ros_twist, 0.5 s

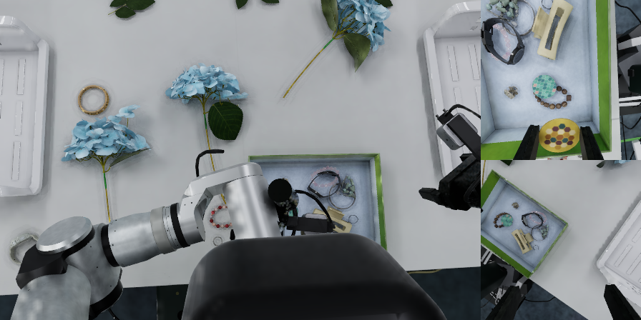R 261 -339 266, 22 24 -95, 57 -82 -7, 87. L 216 -56 105, -5 -22 -97, -99 14 2, 41. Camera 166 13 1055, 18 -1 -98, -6 -100 0

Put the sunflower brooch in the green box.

right_twist: {linear: {x: 0.000, y: 0.000, z: 0.000}, angular: {x: 0.00, y: 0.00, z: 0.00}}
right_gripper: {position: 0.088}
left_twist: {linear: {x: -0.004, y: -0.012, z: -0.114}, angular: {x: 0.01, y: -0.04, z: -0.04}}
left_gripper: {position: 0.028}
